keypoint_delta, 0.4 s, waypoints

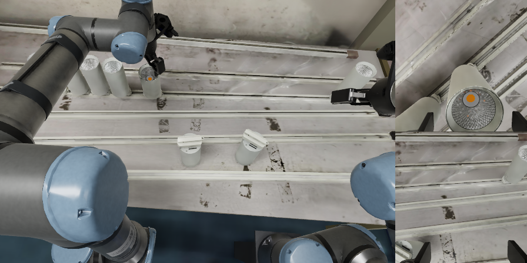R 387 479 310, 6 88 47, 100 -2 -9, 88. L -167 662 567, -8 99 11, 72 13 -68, 88. Camera 892, 1 91 42, 100 -2 0

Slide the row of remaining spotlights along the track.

L496550494501502515501494513
